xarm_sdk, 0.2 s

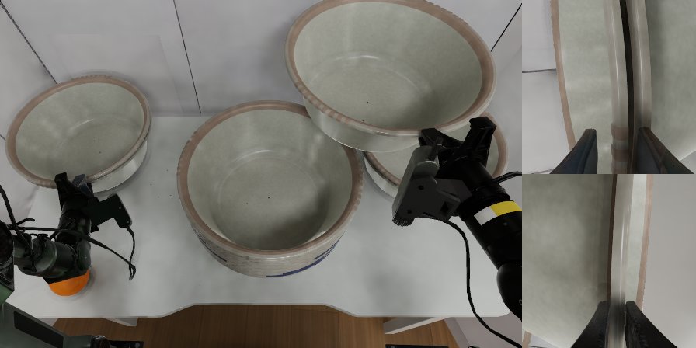R 295 -236 416, 96 18 -21, 21 4 98, 7. L 357 421 148, 89 32 -32, -30 -10 -95, 22. Camera -5 -2 804, 51 2 -86, 2 -100 -1
right.set_servo_cartesian([294.8, -236.3, 415.7, 102.1, 0.0, 100.5])
right.set_gripper_position(62)
left.set_servo_cartesian([356.6, 421.1, 147.9, -108.7, 0.3, -70.2])
left.set_gripper_position(188)

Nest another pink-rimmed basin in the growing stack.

right.set_servo_cartesian([273.3, -199.6, 417.0, 103.6, 0.1, 108.4])
right.set_gripper_position(0)
left.set_servo_cartesian([359.5, 422.1, 148.9, -108.4, 0.2, -70.2])
left.set_gripper_position(177)
